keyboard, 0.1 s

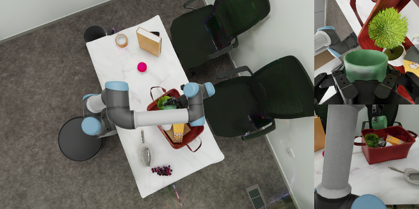R 79 1247 117, -72 63 -29, 69 68 -25, 78. Camera 1508, 0 99 11, 100 0 0

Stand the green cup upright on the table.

> a9 r7 w4 i1 q3 j2 x40
